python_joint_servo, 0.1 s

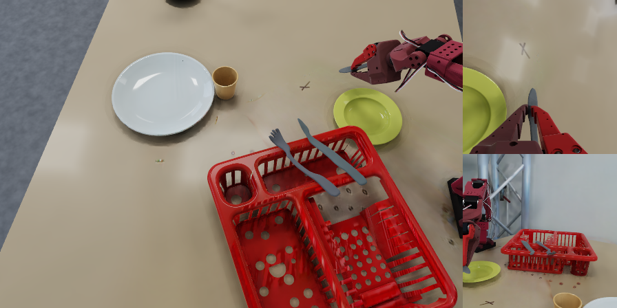R joints 49 10 13 29 -17, 189 -240 75, 38 -49 -79, 24 -77 59, 3. Camera 380 212 568, 3 -45 -89, -100 -7 0
arm.servo_j([0.850, 0.168, 0.222, 0.499, -0.288])
arm.gripper.move(0.003)

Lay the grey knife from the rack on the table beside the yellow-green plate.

arm.servo_j([0.939, 0.358, 0.026, 0.501, -0.257])
arm.gripper.move(0.000)
